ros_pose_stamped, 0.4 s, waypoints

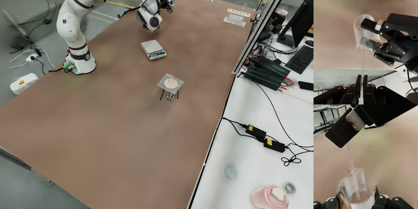R 175 135 39, -44 68 -59, 85 53 -2, 53. L 156 151 142, -56 -61 -56, 63 -75 19, 6. Camera 854 -1153 880, -23 54 -81, 89 46 6
right_pose: {position: {x: 0.1755, y: 0.1348, z: 0.0387}, orientation: {x: -0.437, y: -0.777, z: -0.212, w: 0.400}}
right_gripper: {position: 0.0534}
left_pose: {position: {x: 0.1559, y: 0.1508, z: 0.1415}, orientation: {x: 0.845, y: 0.259, z: -0.404, w: 0.238}}
left_gripper: {position: 0.0063}

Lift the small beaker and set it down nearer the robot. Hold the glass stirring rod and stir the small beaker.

right_pose: {position: {x: 0.1744, y: 0.1342, z: 0.0356}, orientation: {x: -0.436, y: -0.777, z: -0.221, w: 0.398}}
right_gripper: {position: 0.0130}
left_pose: {position: {x: 0.1444, y: 0.1579, z: 0.1190}, orientation: {x: 0.883, y: 0.175, z: -0.330, w: 0.283}}
left_gripper: {position: 0.0000}
